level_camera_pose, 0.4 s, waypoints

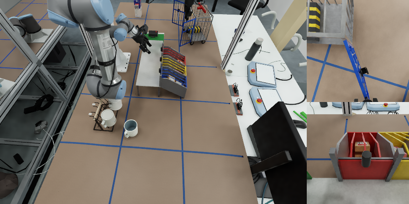R -25 780 1044, 64 77 -5, -8 0 -100, 88. L 280 686 1344, 0 100 0, 22 0 -97, 26. Camera 1007, 0 82 57, 100 0 0
R494695511564577495492500400088 L570672586500600500522500403026

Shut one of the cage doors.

R494695511564576495492500400088 L568672610500600500469500405026
